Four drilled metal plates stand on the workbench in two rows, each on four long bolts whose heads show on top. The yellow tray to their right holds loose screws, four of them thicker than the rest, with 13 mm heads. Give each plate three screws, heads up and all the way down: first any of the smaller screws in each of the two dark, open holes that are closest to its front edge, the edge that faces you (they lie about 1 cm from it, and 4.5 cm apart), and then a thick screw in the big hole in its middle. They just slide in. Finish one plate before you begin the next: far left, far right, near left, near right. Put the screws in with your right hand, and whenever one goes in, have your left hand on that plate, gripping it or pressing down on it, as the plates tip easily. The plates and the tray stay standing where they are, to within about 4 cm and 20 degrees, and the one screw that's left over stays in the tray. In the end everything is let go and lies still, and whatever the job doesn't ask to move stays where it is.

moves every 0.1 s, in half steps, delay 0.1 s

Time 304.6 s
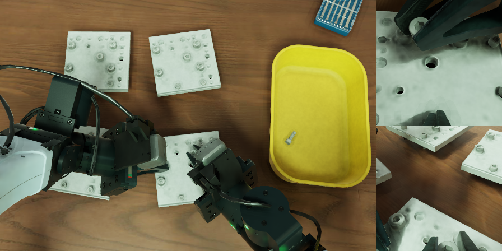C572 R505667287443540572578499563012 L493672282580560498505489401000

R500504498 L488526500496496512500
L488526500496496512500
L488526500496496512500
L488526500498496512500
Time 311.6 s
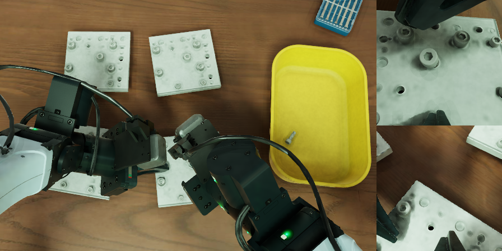C572 R503663287456570556577499563000 L493672282580560498505489401000

R496536503494502497500 L486526500496496512500
R501538496494502497500 L488526500498496512500
R501532492492502499500 L488526500498496512500
R506534487492502497500 L486526498496496512500
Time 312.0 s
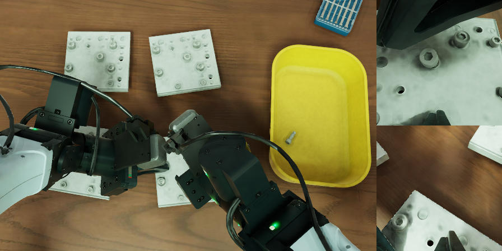C572 R502665289455569557577498563000 L493672282580560498505489401000

R508540485490502497500 L486526498496496512500
R510544481490502497500 L486526498496496512500
R515548476489502495500 L486526498496496512500
R520548472489502495500 L486526498496496512500
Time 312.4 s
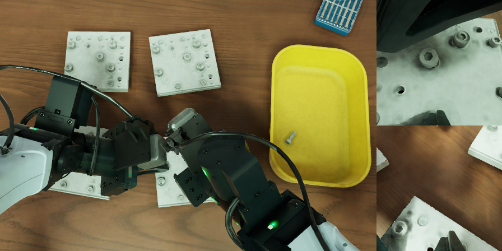C572 R501665289455569557578498563000 L493672282580560498505489401000

R520546470489502495500 L486526500496496512500
R518542472489502495500 L486526500496496512500
R515536476490502497500 L488526500498496512500
R513532479490502497500 L488526500498496512500
